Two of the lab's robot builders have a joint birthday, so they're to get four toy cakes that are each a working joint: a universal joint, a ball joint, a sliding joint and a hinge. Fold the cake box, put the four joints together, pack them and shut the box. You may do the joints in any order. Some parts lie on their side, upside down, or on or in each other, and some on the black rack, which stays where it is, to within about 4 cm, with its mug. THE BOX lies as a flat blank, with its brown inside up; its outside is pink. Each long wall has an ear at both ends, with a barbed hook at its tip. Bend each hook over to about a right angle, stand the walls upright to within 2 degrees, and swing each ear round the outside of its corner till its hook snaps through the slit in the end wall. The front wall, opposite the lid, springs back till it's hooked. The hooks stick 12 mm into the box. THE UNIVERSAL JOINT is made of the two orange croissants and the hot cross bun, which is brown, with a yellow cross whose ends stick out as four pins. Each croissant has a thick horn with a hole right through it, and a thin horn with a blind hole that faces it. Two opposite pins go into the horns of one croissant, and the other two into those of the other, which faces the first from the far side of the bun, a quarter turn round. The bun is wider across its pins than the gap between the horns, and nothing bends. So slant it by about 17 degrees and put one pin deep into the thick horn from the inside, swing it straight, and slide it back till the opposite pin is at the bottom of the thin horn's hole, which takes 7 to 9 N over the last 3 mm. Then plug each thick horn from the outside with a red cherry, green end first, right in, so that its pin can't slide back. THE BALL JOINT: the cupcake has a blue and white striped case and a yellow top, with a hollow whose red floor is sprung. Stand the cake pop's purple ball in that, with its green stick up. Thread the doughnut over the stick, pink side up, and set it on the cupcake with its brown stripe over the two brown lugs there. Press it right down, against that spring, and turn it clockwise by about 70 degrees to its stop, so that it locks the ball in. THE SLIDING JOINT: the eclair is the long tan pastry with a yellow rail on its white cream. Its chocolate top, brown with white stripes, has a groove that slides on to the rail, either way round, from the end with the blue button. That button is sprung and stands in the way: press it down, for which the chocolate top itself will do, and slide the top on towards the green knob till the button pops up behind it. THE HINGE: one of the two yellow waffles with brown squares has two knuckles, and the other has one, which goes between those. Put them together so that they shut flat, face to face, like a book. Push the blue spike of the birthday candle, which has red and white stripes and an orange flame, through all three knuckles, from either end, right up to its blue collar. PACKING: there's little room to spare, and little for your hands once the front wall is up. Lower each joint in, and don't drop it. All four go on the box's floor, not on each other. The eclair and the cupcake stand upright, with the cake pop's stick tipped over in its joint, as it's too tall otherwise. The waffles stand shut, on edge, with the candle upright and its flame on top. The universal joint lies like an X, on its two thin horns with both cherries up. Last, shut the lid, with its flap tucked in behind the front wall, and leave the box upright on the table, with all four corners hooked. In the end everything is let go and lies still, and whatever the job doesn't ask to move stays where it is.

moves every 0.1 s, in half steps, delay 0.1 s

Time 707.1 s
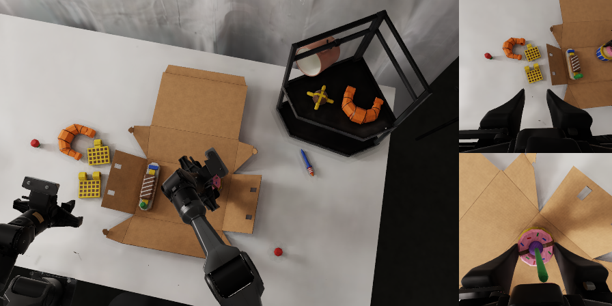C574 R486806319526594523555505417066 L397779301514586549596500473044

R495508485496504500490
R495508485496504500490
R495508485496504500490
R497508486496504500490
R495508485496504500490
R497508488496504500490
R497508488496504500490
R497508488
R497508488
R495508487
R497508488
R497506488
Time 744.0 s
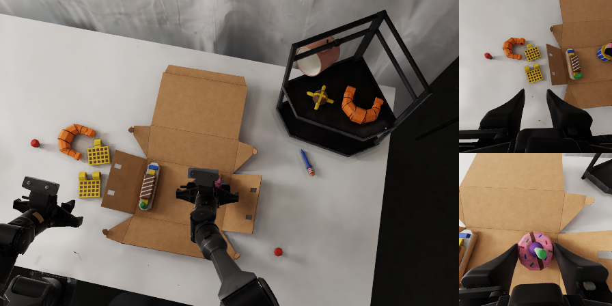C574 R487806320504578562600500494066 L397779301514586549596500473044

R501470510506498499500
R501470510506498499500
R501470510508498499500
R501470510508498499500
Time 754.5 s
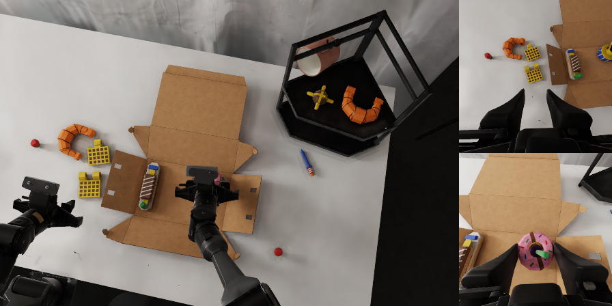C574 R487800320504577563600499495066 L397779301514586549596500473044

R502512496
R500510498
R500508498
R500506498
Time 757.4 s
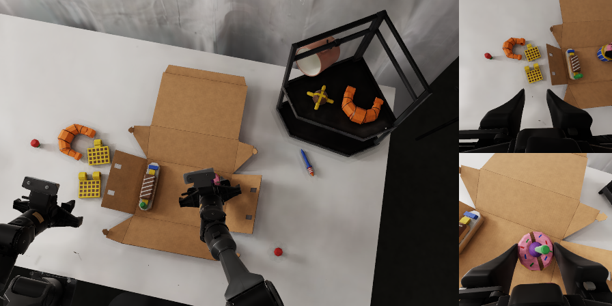C574 R486806320493578562598492521075 L397779301514586549596500473044

R500500500500500502512
hold
hold
hold
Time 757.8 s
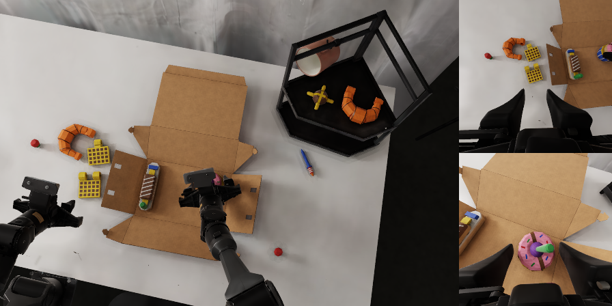C574 R486806320492578562598493521087 L397779301514586549596500473044

R502498500496486500500
R502500498492478499500
R498496502494474499500
R496490504496474500500
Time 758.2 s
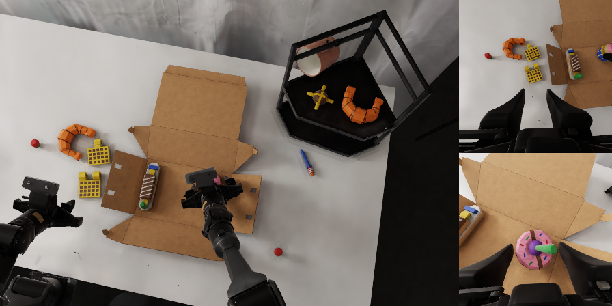C574 R487808318488582557595494529087 L397779301514586549596500473044

R491484507498476502500
R493482509496468500500
R493482507494462501500
R493484505490454499500
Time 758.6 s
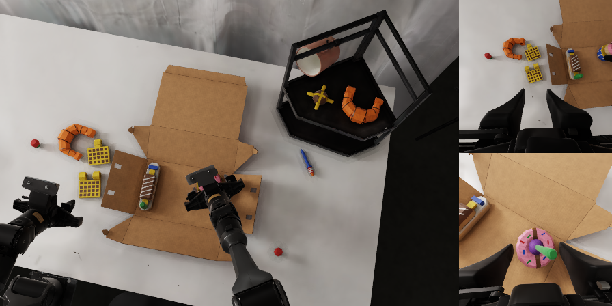C574 R487807319480584551590495543087 L397779301514586549596500473044

R492488501488450501500
R490492497486450501500
R490496497490464499500
R490496497496480500500
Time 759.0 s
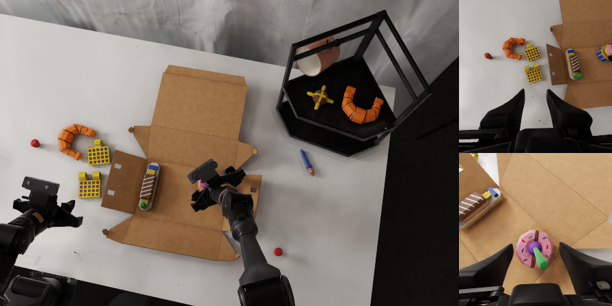C574 R487806319468587538576499564087 L397779301514586549596500473044

R492496499498492502500
R494494501
R494494501
R494494501
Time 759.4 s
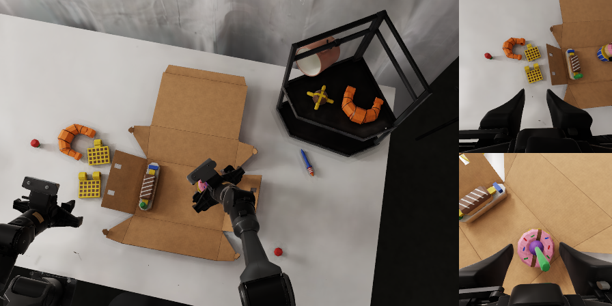C574 R487806319468587537575500566087 L397779301514586549596500473044

R494492503
R494492503
R494494503
R494494501
R494494501
R494494503
R494494501
R494494501
R494492503
R494492503
R494494503
R494494501
R494494501
R494494501
R494494501
R494494501
R496494502
R496494502
R498496502
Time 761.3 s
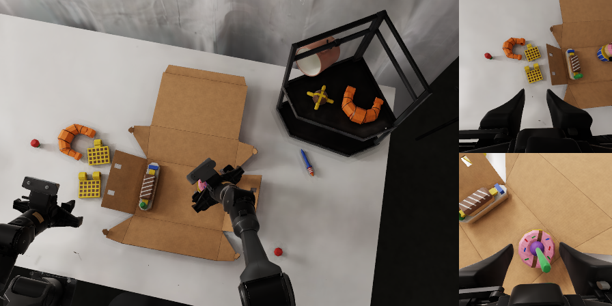C574 R486806319467587536574501567087 L397779301514586549596500473044

hold
hold
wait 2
R500498502502500500460
R500500500500500500460
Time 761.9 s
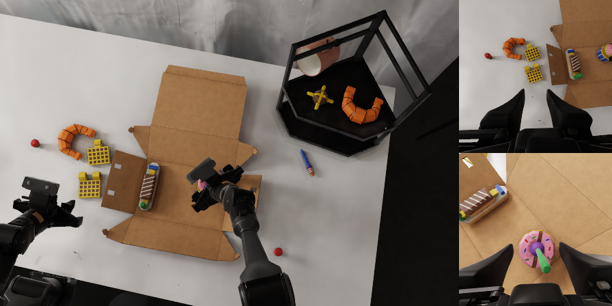C574 R486805319466587536574501567073 L397779301514586549596500473044

R500500500500500500460
R500500500500500500460
R500500500500500500460
R500500500500500500460
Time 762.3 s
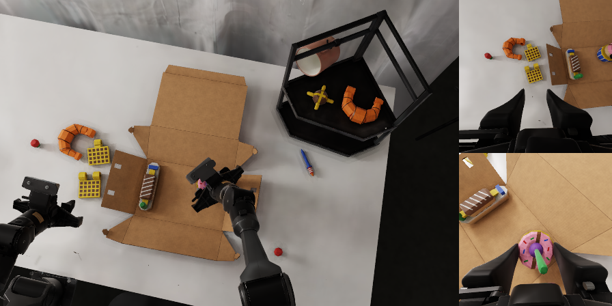C574 R486805319466587536574501567065 L397779301514586549596500473044

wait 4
R500500502505500494490
R500502502507500489490
R500506502505500490490
R500506502505500492490
R500508502
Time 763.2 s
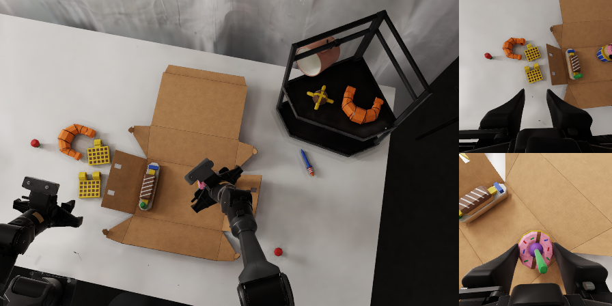C574 R486806319469588537574497568065 L397779301514586549596500473044

R500510502
R500510500
R500510500
R502510498502512498490
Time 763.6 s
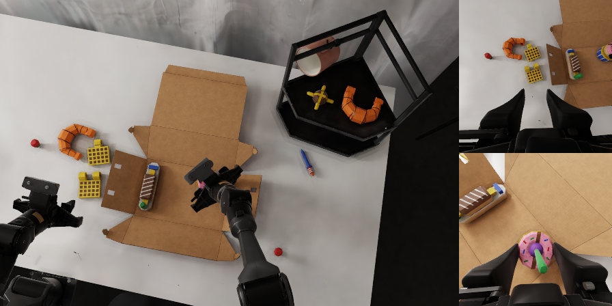C574 R486806320470587539574496567065 L397779301514586549596500473044

R502510498500520498490
R502510498500528498490
R502510496500530498490
R502510496500532500490
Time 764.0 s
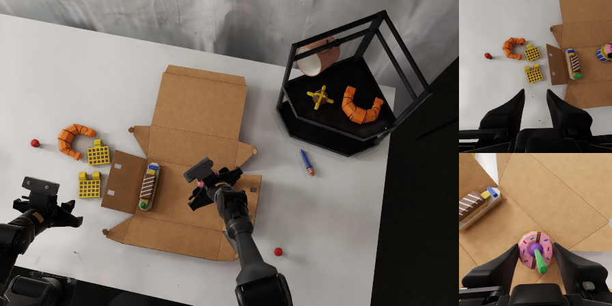C574 R486806320475587542582495557065 L397779301514586549596500473044

R505510494500532500490
R505510494500532500490
R503510492500532500490
R503510492498530500490
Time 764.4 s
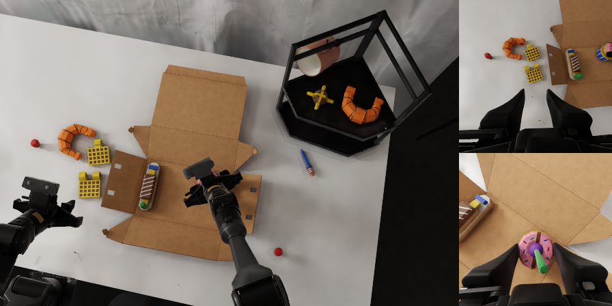C574 R486806320483587547591495542065 L397779301514586549596500473044

R503510492498530500490
R503510492498530502490
R505510492498530500490
R505510492496530500490
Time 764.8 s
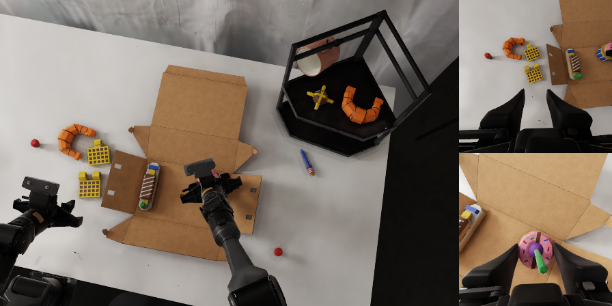C574 R487806321491587549597496525065 L397779301514586549596500473044

R503510492496532500490
R501510492498522500490
R501510494498512498490
R499510494
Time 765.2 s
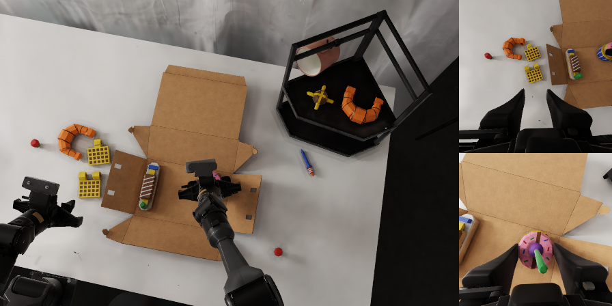C574 R487806320497587550599496512065 L397779301514586549596500473044

R499510494
R499510494
R499510494
R499510494
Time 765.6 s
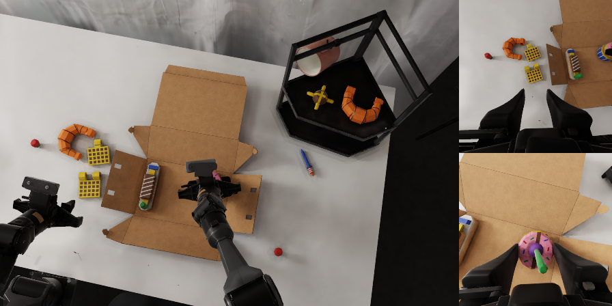C574 R487806320498587550599496512065 L397779301514586549596500473044

R499510494
R499510494
R499508494
R499508494
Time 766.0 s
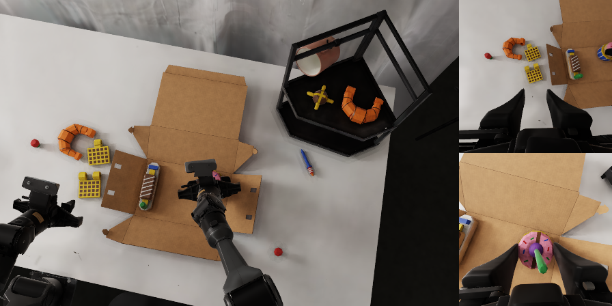C574 R487806320498586550599495512065 L397779301514586549596500473044

R499508494
R499508494
R499508494
R503516490494500497490
R507520487492500497490
R507520487490500495490
R510524485490500495490
R512528483488502495490
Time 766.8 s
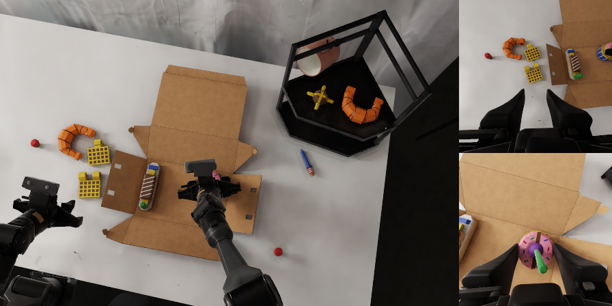C574 R487806320499587550599495512065 L397779301514586549596500473044

R514530481487502493490
R514530481487502493490
R514530481488502495490
R514528481491506493490
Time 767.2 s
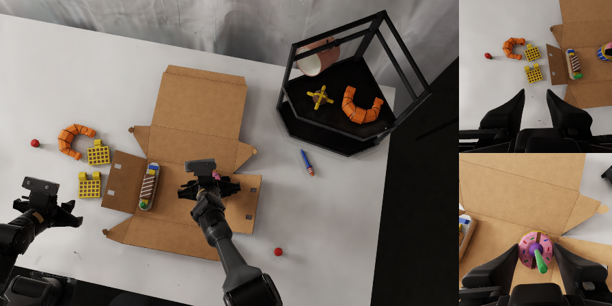C574 R487806320499587549599494512065 L397779301514586549596500473044

R514528481491508493490
R514528481491512493490
R514528483491514493490
R512526483491516493490
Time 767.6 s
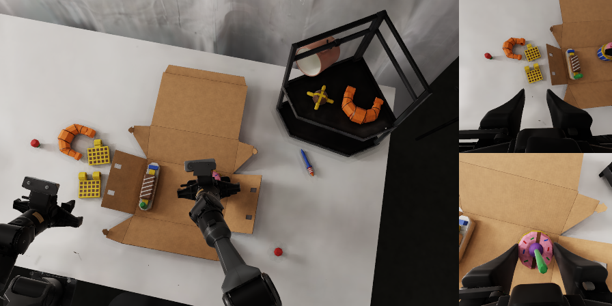C574 R487806320502587549600493508065 L397779301514586549596500473044

R512526485493516493490
R510526485493514493490
R508526485493514493490
R507526487492514495490
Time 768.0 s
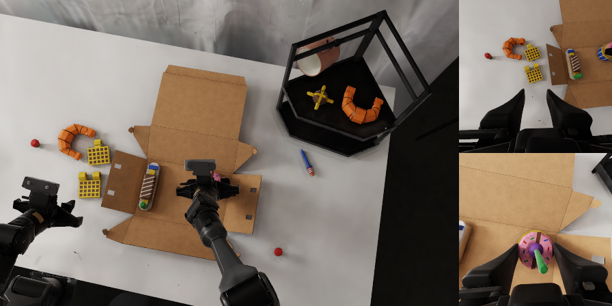C574 R488806320507587549600492500065 L397779301514586549596500473044

R507526487492514495490
R507526487492514497490
R507526489494514497490
R507526489494510497490
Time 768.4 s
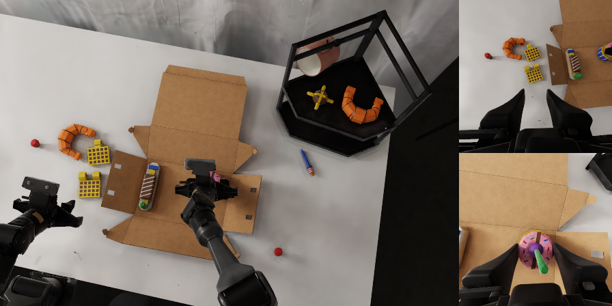C574 R488806320511587548599492493065 L397779301514586549596500473044

R507526489492506497490
R507526489492502497490
R507526489492502497490
R505526488492502497490
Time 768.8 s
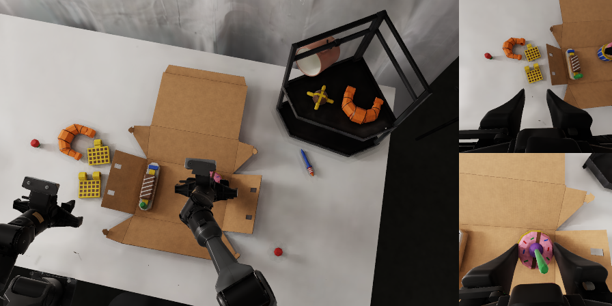C574 R488806320512587548599491491065 L397779301514586549596500473044

R507526489492502497490
R507526489492502497490
R507526489492502497490
R507526489492502497490
R505526488492502497490
R507526489492502497490
R507526489494502497490
R507526489494502497490
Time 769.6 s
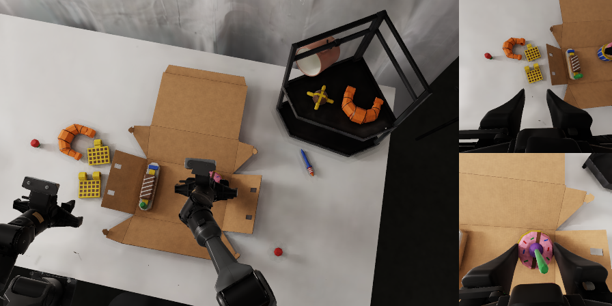C574 R488806320512587548599491491065 L397779301514586549596500473044

R505524490494508499490
R505522490494516499490
R503522492496522500490
R503522492496524500490
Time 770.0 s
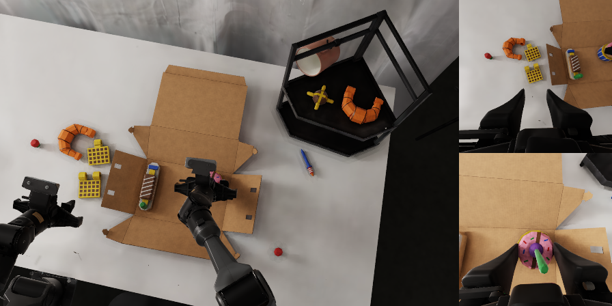C574 R488806320515587547598491484065 L397779301514586549596500473044

R503522492496524500490
R503522492496524500490
R503522492496526498490
R503522494496526498490
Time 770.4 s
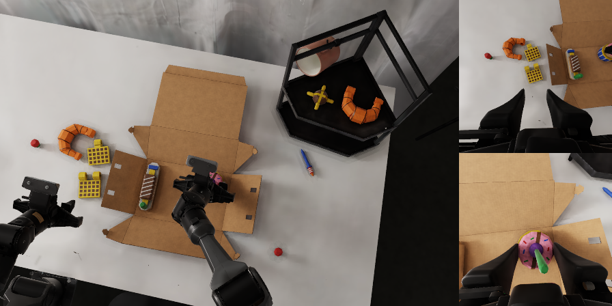C574 R488806319522587545595491471065 L397779301514586549596500473044

R502522496496524500490
R502522496496524500490
R500522498496524500490
R500522498498526502490
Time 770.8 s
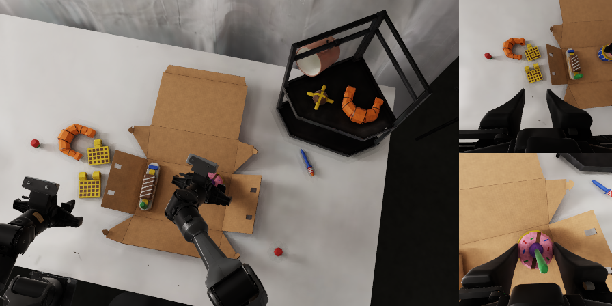C574 R488806319529586541590489459065 L397779301514586549596500473044

R500522498498526502490
R500522498498526502490
R500522500498526502490
R498522500498526504490
